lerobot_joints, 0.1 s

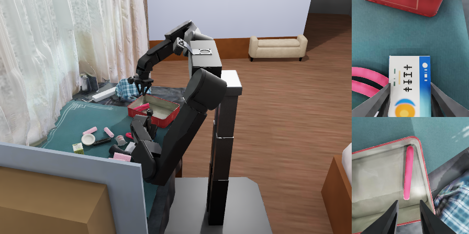R joints -21 79 48 -112 -66 12 58, 406 -368 112, 14 14 -98, 70 -71 0, 30. L joints 31 -16 -67 97 38 -39 -66, 357 -73 31, -12 -48 -87, -96 27 -1, 53. Torso joints 80. Base. Camera 237 1223 1035, -1 -83 -56, -100 1 0
{"right_j1.pos": -21.4, "right_j2.pos": 79.5, "right_j3.pos": 48.0, "right_j4.pos": -111.8, "right_j5.pos": -65.7, "right_j6.pos": 12.1, "right_j7.pos": 58.1, "right_grip.pos": 30, "left_j1.pos": 30.8, "left_j2.pos": -16.2, "left_j3.pos": -67.1, "left_j4.pos": 97.5, "left_j5.pos": 37.7, "left_j6.pos": -39.1, "left_j7.pos": -66.3, "left_grip.pos": 53, "t1.pos": 80.0, "forward.pos": 0.0, "left.pos": 0.0, "turn_left.pos": 0.0}

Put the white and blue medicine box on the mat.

{"right_j1.pos": -21.4, "right_j2.pos": 79.5, "right_j3.pos": 48.0, "right_j4.pos": -111.8, "right_j5.pos": -65.7, "right_j6.pos": 12.1, "right_j7.pos": 58.1, "right_grip.pos": 32, "left_j1.pos": 30.6, "left_j2.pos": -16.1, "left_j3.pos": -67.1, "left_j4.pos": 98.5, "left_j5.pos": 38.6, "left_j6.pos": -38.6, "left_j7.pos": -67.9, "left_grip.pos": 51, "t1.pos": 80.0, "forward.pos": 0.0, "left.pos": 0.0, "turn_left.pos": 0.0}
